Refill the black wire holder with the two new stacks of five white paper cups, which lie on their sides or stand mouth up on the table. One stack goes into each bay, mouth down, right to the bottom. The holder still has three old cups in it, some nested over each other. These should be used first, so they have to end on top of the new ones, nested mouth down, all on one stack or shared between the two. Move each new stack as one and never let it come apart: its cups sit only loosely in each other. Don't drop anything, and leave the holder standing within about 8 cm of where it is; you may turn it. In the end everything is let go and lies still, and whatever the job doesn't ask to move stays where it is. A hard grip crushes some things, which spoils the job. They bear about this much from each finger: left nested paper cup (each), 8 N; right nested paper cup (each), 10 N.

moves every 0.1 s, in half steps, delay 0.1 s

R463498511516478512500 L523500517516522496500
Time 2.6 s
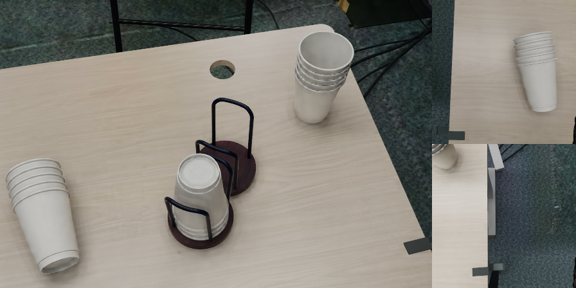C556 R592625364492587548599500517094 L417626330491588547598499521094

R427494520530456522500 L547498536531544490500
R380496510547426536500 L586504539549574482500
R347484496560404547500 L613496538565594478500
R337474474572392552500 L628486525580606479500
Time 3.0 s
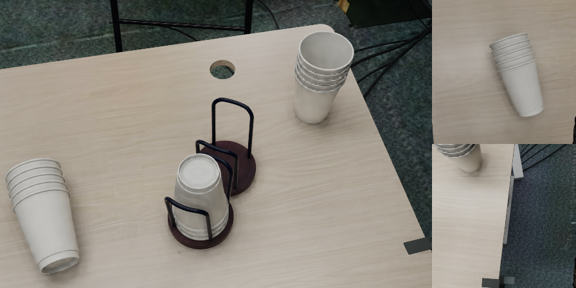C556 R583631364475583550594508534094 L424631332507583555600491500094

R338464459577388553500 L634472519590610480500
R357458444581394551500 L624460505596602483500
R374452433580400549500 L612454493597596485500
R404448434571418541500 L589450483587578488500
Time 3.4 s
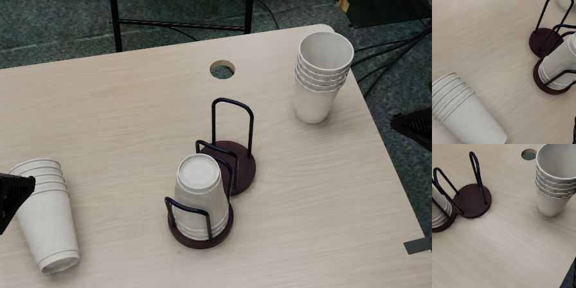C556 R563635358434558547565513575094 L441635333546559566587488451094

R425448439562432534500 L572450478577562490500
R450452455546452525500 L548456483556542494500
R468460467533468518500 L531462485538528495500
R478466478523478512500 L517468490525516495500
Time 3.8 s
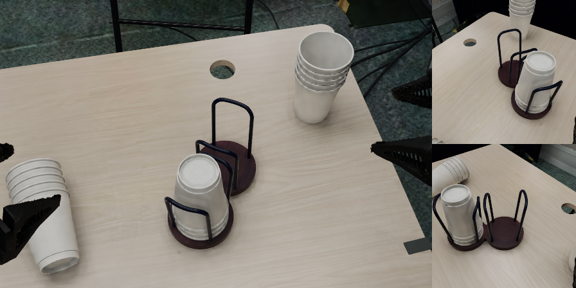C556 R554633352415538537541501591094 L451632331566537566570503429094

R484472479516484509500 L511478491516510496500
R490486483507490505500 L509492491506506494500
R496496484499496503500 L508502489496502493500
R496498484 L508504489496502493500
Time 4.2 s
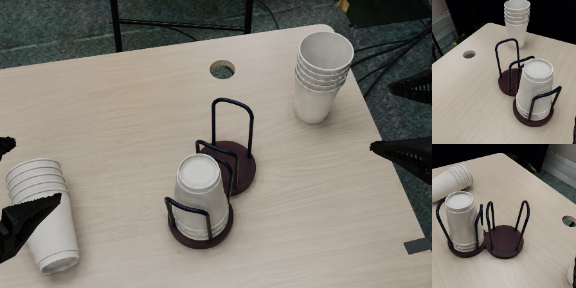C556 R553631352413534536538498593094 L451630331568534565567507427094

R496496484 L508502489496502493500
R496496484 L508502489496502493500
R496496484 L508502489496502493500
R496496484 L508502489497502495500
R496496484 L508502489497502495500
R496496484 L508502489496502493500
R495498487 L508502489496502493500
R494500490 L508502489496502493500
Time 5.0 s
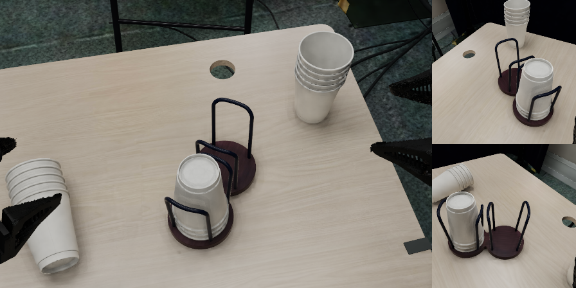C556 R553631351413534536538497593094 L451630331568534565567507427094

R496500493 L508502489496502493500
R496500493 L508502489496502493500
R496498493 L508502489496502493500
R494498494 L508500489497502495500
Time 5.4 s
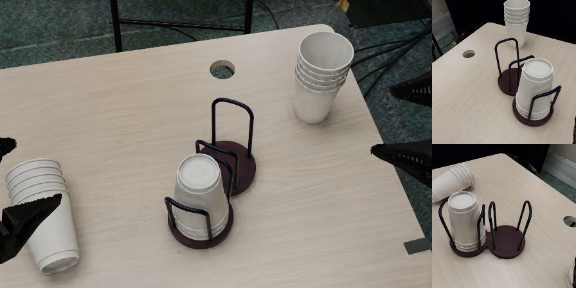C556 R553631350413534536538498593094 L451630331568534565567507426094

R495498496 L507498492497502495500
R495498496 L505496493
R495498496 L504496495
R495498496 L504496495
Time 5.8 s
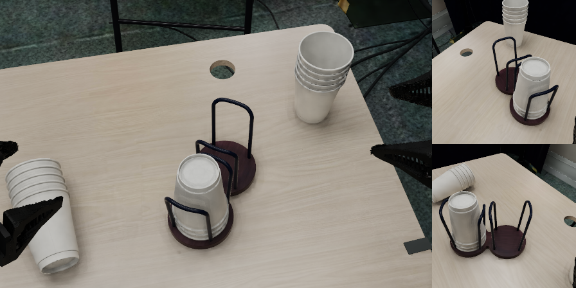C556 R553631350413534536538498593094 L452631330568534565567505426094

R495498496 L504496495
R495498496 L504496495
R495498496 L504496495
R497498495 L504496495
L504496495
L503496496
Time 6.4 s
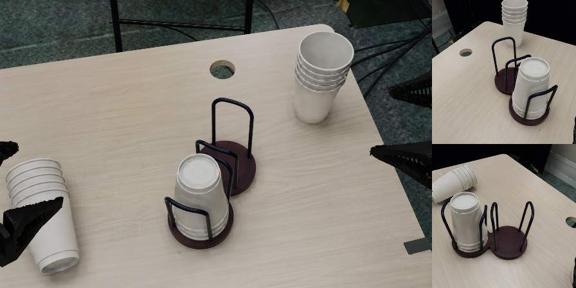C556 R552631350413534535537498593094 L452631330568534564567505426094

L503496496
hold
hold
hold
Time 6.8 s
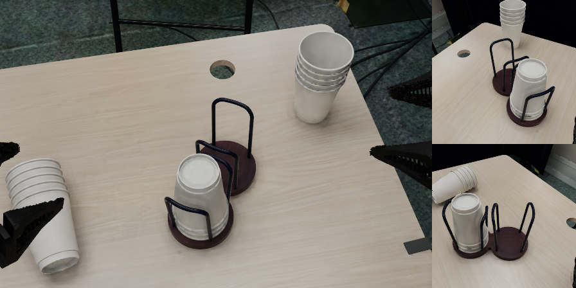C556 R552631350412534535536498593094 L452631330569533564567504426094

hold
L518528515487498505500
L536556532471498509500
L563600547452488520500
L573628562440474531500
L577638565444454540500
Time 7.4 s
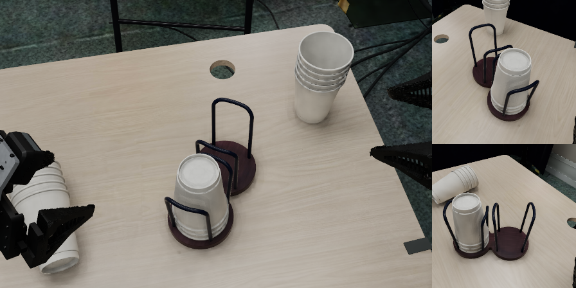C556 R552631350412534535536498593094 L463639331571546553563493422094

L574630568454438546500
L569602562478424542500
L563574561498418538500
L548542553516420525500
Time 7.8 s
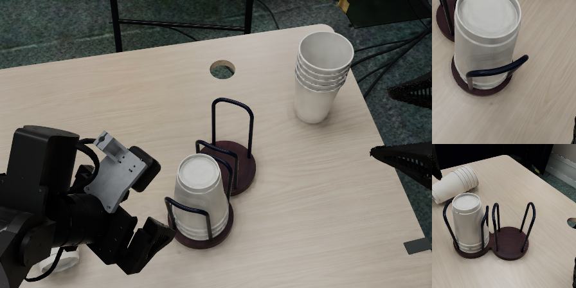C556 R552631350412534535536499593094 L483661331553574542573486433094

L536516553527426515500
L514496554531438506500
L504486553528450501500
L496482546524464498500
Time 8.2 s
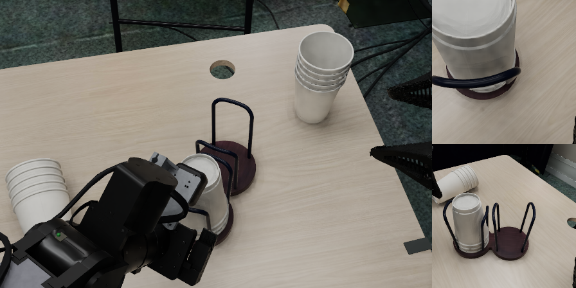C556 R552631350412534535536499593094 L491667331533577554587496451094

L496482539520476498500
L498486533518482499500
L500486530516486500500
L501490522513492502500
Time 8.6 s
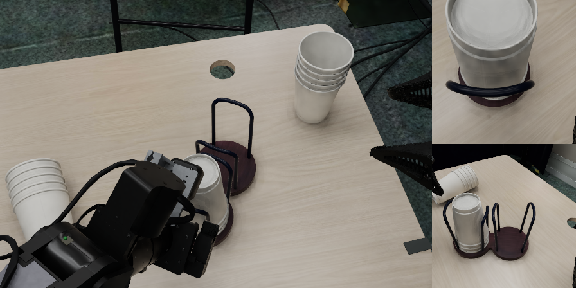C556 R552631350412534535536499593094 L490667333529575559591497459094

L500494516508496502500
L500494516508496502500
L502494515508496502500
L502492515508496502500
L502492515508496502500
L502492515508496502500
L502492515508496502500
L502492515508496502500
L500492516508496502500
L501492513508496502500
L502492512507496501500
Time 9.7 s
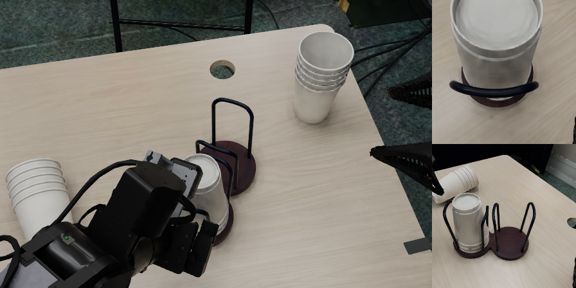C556 R552631350412534535536499593094 L490667334527576560592498460094

L504490511509498500500
L504490511508498498500
L504490511506498499500
L511506528508498498500
L519520547511498499500
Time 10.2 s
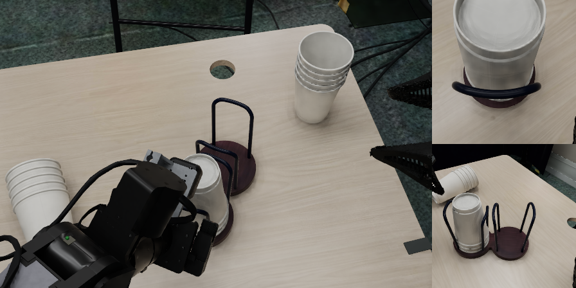C556 R552631350412534535536499593094 L490667334527575560592499461094

L521534559511498499500
L520536562512498498500
L513522552514498497500
L511506540514500497500
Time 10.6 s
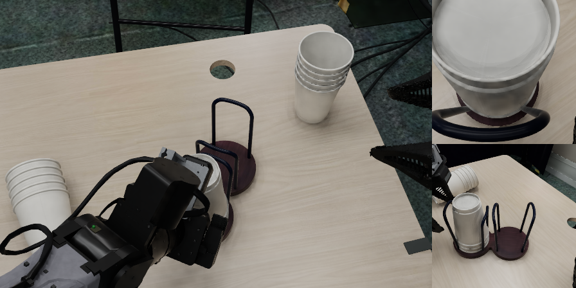C556 R552631350412534535536499593094 L493674340526576560592500461094

L507494528511500496500
L504490523510498497500
L498496513506498499500
L494496506503498501500
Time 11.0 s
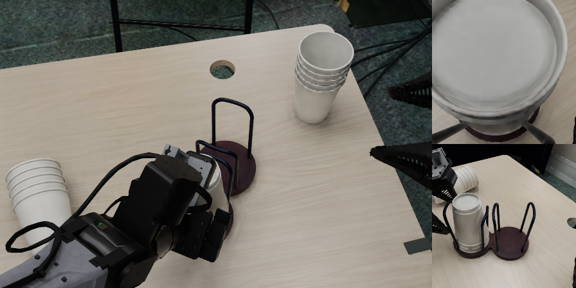C556 R552631350412534535536499593094 L494675342527574562592500461094

L493496504
L494496506
L494498506
L493498504
L493498504
L493498504
L493498504
L493498504
L494498506
L494496506
L496496505
L497496504
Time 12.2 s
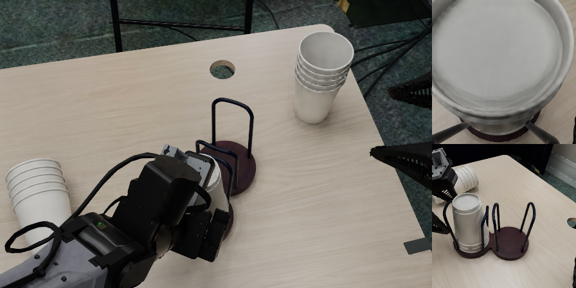C556 R552631350412534535536499593094 L493675342526574562592500461094

L497496504
L497496504
L497496504
L497496504
L497496504
L499494503
L500494504
L502494503503500498495
L502494503503500498495
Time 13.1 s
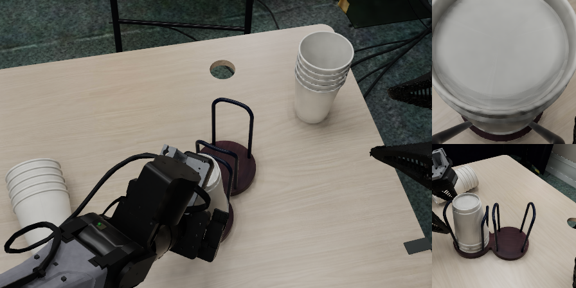C556 R552631350412534535536499593094 L493675343525574562592501461093

L502494503502500499494
L504492503501500497494
L504492503501500497494
L504492503501500497494
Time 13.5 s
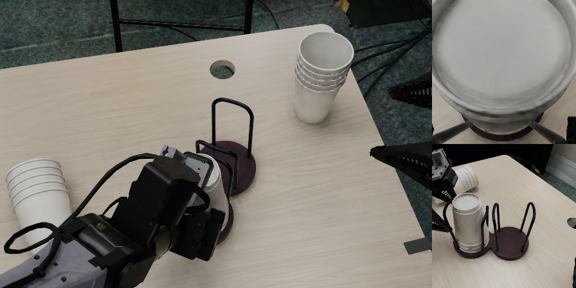C556 R552631350412534535536499593094 L492675343525574562592501461084

L504492503503500496494
L504492503501500497494
L504492503501500497494
L504492503501500497494
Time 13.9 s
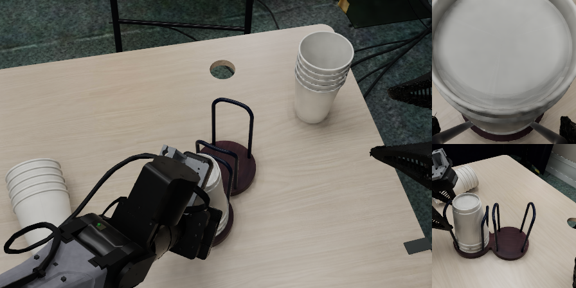C556 R552631350412534535536499593094 L492675343525574562592501461076

L504492503501500497494
L504492503501500497494
L504492503501500497494
L504492503501500497494
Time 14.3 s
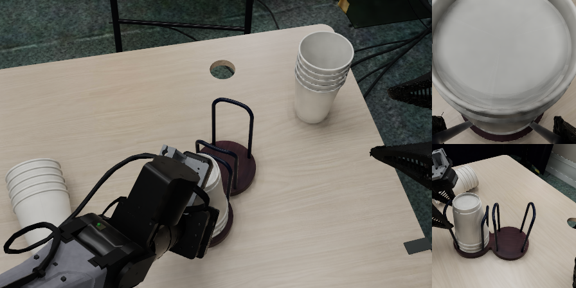C556 R552631350412534535536499593094 L492675343525574562592501462069

L504492503501500497495
L504492503502500499495
L504492503502500499507
L504492503
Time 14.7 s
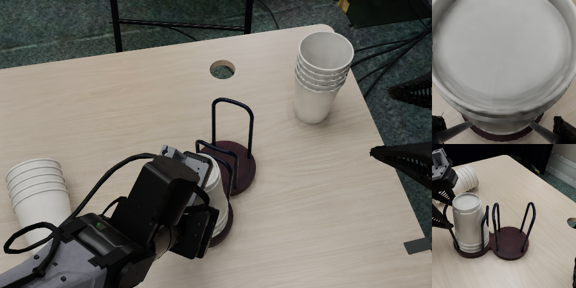C556 R552631350412534535536499593094 L492675343525574562592501462069

L504492503
L504492503
L504492503
L504492503
L504492503
L504494503
L504494503
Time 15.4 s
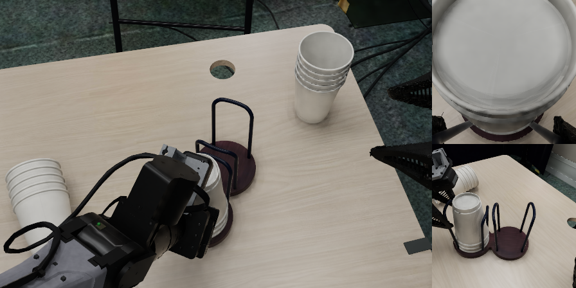C556 R552631350412534535536499593094 L492675343525574562592501462069

L504494503
L504494503
L504494503
L504494503
L503486510506510494500
L502476517510520492500
L494476522510530492500
L490476524512540493500
L490480524509546495500
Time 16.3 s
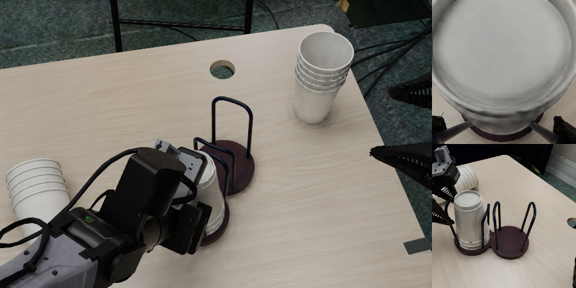C556 R552631350412534535536499593094 L490675344529575560590500456069

L494486522507550496500
L498486522507552496500
L503486521507556496500
L506490519506558494500
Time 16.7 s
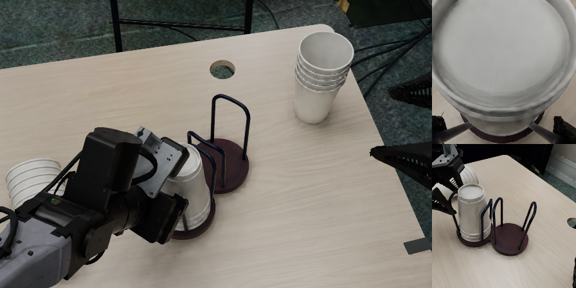C556 R552631350412534535536499593094 L483674348538575555582501443069

L509494516506558494500
L509496513505558493500
L510498510504560491500
L511500508501560490500
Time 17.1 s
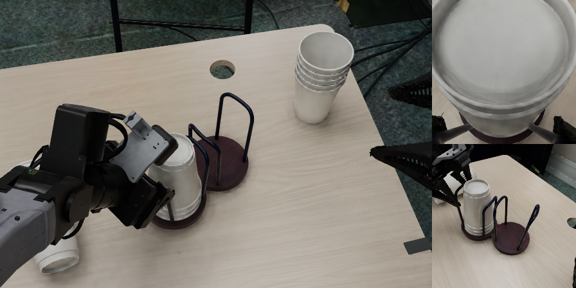C556 R552631350412534535536499593094 L480673353546574548569503428069

L511502503500560488500
L513504499499560489500
L511506496498558488500
L512508493495558487500
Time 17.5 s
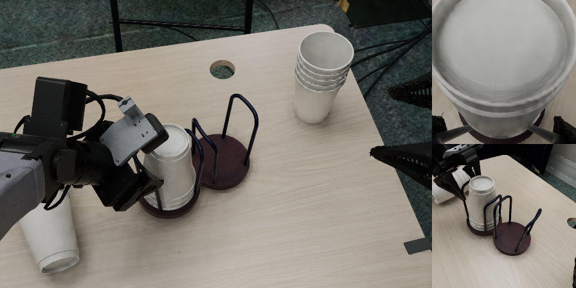C556 R552631350412534535536499593094 L477672358555574539553505415069

L513510491492556486500
L513512486491552484500
L514514481490548485500
L516514471487538484500
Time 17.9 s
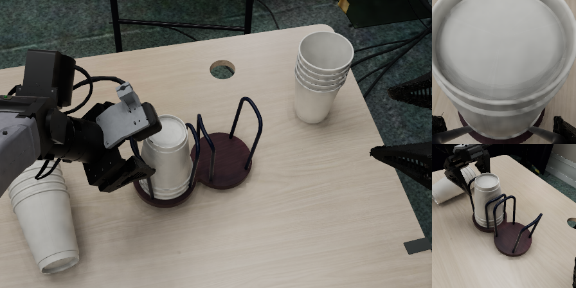C556 R552631350412534535536499593094 L475672364561574529535508407069

L519516464485530485500
L521516459484522484500
L519516460484516484500
L517518461483512486500
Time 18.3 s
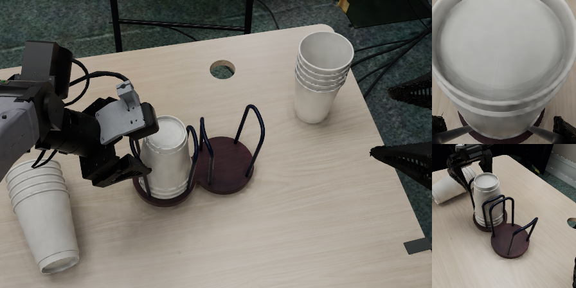C556 R552631350412534535536499593094 L475672364563574523525509404069

L513520461483508489500
L513520461483508489500
L513520461483508489500
L514520463483508489500
L514520463483508489500
L514520463484508488500
L514520463485508490500
L514520463484508488500
L513520461483508489500
L513520461483508489500
L513520461483508489500
L514520463483508489500
L514520463483508489500
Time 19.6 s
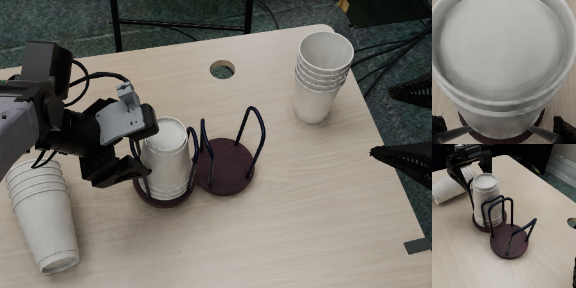C556 R552631350412534535536499593094 L475672363563574523525509404069

L513518465485506490500
L514518467485506490500
L512518468485506490500
L514518467485506490500
L514518467485506490500
L514518467485506490500
L514518467485506490500
L512518468485506490500
L514518467485506490500
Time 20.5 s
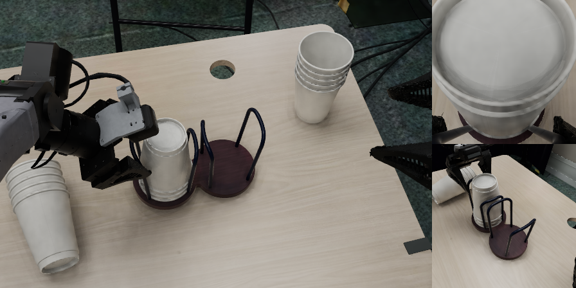C556 R552631350412534535536499593094 L475672363563574522524508403069

L511516471487506489500
L511514475488504491500
L511512478491504491500
L511512478491504491500
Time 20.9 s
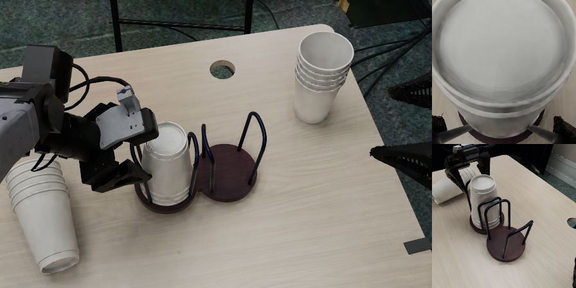C556 R552631350412534535536499593094 L475673362564574520523506403069

L511512478491504491500
L510512481491504491500
L510510481491504491500
L510510481491504491500
L510510481491504491500
L510510481491504491500
L510510481491504491500
L510510481491504491500
L510510481491504491500
L509510484492504493500
L507508487493502495500
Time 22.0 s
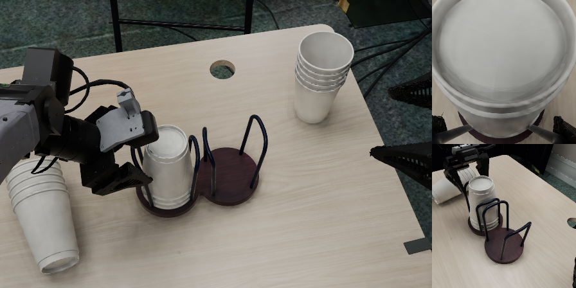C556 R552631350412534535536499593094 L475673360565574518523504403069

L506506494495502496500
L505504497
L505504497
L503504498
R499522535498510492500 L502504503501500497500
R498544570496522484500 L501504506504500500500
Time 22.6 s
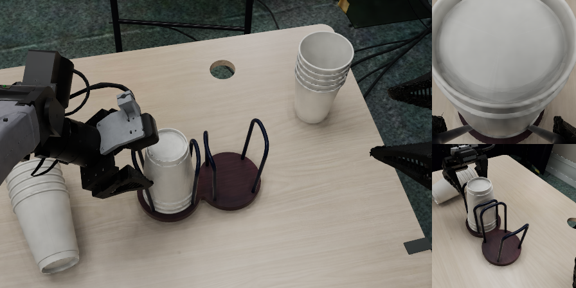C556 R552631350412534535536498593094 L476673359566573517522503402069

R498580616492542477500 L501512506
R500608649490562474500 L500518504500500500500
R504616669494582476500 L499514507500500500526
R509604678503596480500 L499512510501500502526
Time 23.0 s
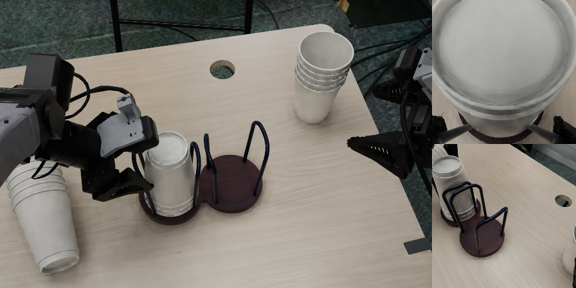C556 R549644361422546542548501588094 L476674358567573516522502402074

R515572668518608495500 L490488510506500503515
R521550658528618505500 L480464509510498506500
R527526627536614519500 L465440503508498502500
R532498603542608527500 L453416498508498498500
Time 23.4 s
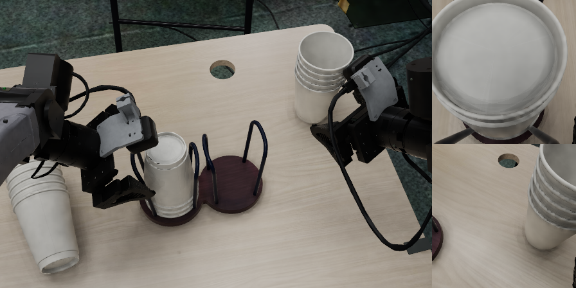C556 R547665379451555567579496561094 L476673358568572516520503402093

R537472575542588530500 L442396491503492501500
R535458556538568527500 L439392477494488506500
R532456542530548522500 L439420472474468515500
R525466529522532515500 L438448470456450524500
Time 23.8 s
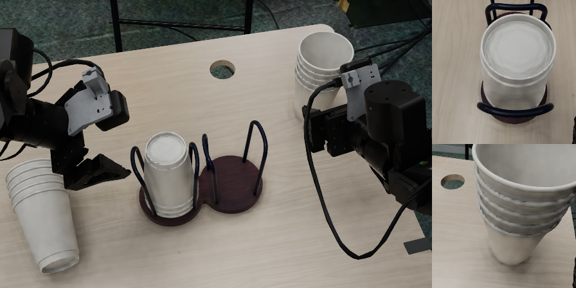C556 R548667387474543587595496530094 L468659360568570521525505403093

R518480520515522510500 L432486472441426530500
R514488513510516506500 L424506478433408535500
R508496507506510503500 L414514481435396536500
R505500502504506503500 L411506488443392538500
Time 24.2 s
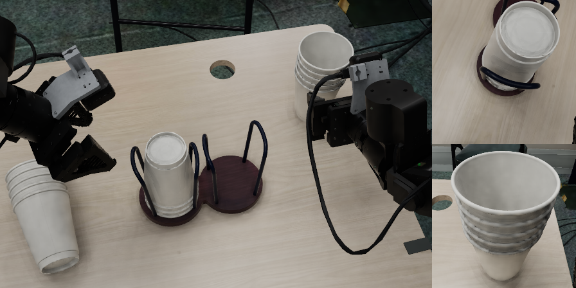C556 R550664389479538590597499523094 L461655357556581520552485416093

R505500502 L408522482449388540500
R505500502 L405534477450386541500
R504498503504504503500 L402548484461384540500
R504498503504504503500 L399560492470382542500
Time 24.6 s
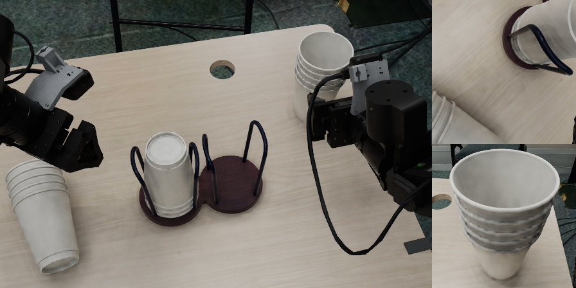C556 R550665389480538590597499523094 L452659355535592518586476455093

R505496504504504503500 L399560494480384543500
R503494505504504503500 L396550503488386545500
R503494505504504503500 L405532507499398544500
R503494505504504503500 L411520508504410541500
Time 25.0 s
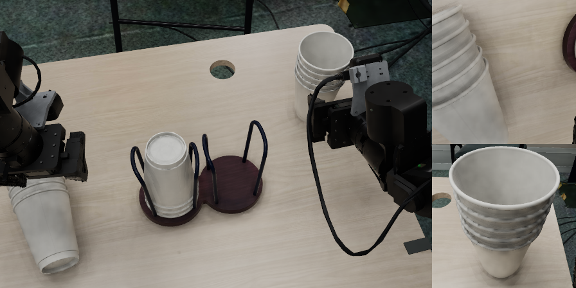C556 R550665389480538590597499523094 L443670351514598511599485506093

R503494505504504503500 L427506508508434535500
R503494505504504503500 L441496512510454531500
R503494505504504503500 L452488513512470525500
R503494505504504503500 L457488510510480522500
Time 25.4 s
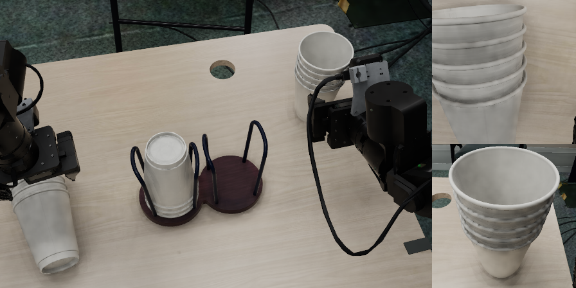C556 R550665389480538590597499522094 L437674351503599511594494533093

R502496503 L461488508509484520500
R504498503 L463488507509488520500
L471494505505490518500
L478502501501492513500
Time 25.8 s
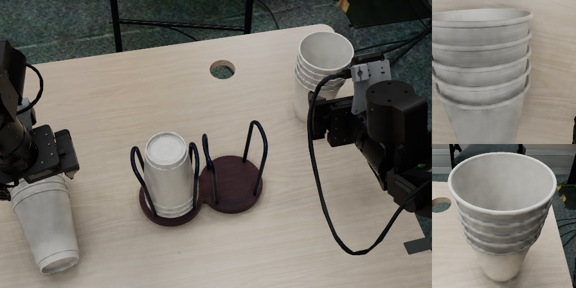C556 R550664389480537591598500522094 L437674351502599512593494536093

L476502502501492513500
L476502502501492513500
L474500503502492515500
L474500503502492515500
L474500503502492515500
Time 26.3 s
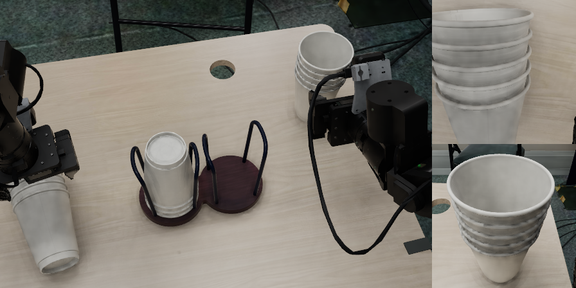C556 R551664389480536591598500521094 L437674351502599512593494536093

R500504500 L474500503502492515500
R500504500 L475500505502492515500
L477500504501494513500
R500504500 L479500503501496513500
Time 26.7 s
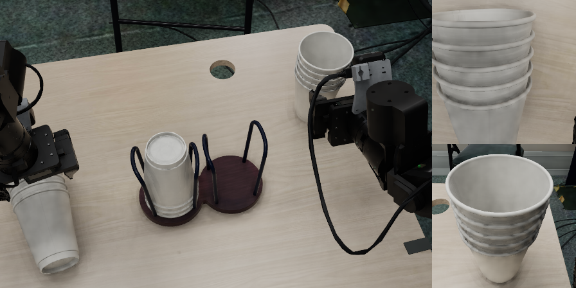C556 R551664390481536591598500521094 L436674351501599512593495537093

L480500502500496512500
L480500502501496511500
L483500502501496511500
L483500502501496511500
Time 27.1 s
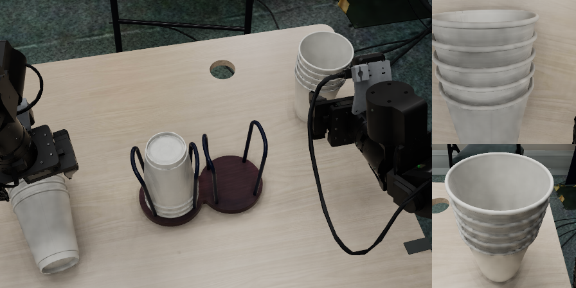C556 R551664389481537591598500521094 L436674351500599512593495537093

L483500502501496511500
L483500502501496511500
L483500502501498511500
L485500502500498509500
L488500502500498509500
L488500502502498508500
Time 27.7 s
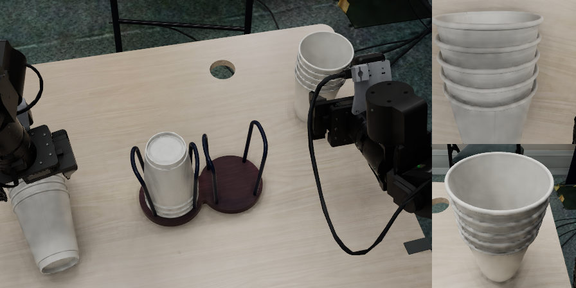C556 R551664389481537591598500521094 L435674351499599512592497538093

L488500502501498506500
L489500501501498506500
L490500503501498506500
L490500503501498506500
L490500503501498506500
L490500503501498506500
L490500503501498506500
L490500503501500506500
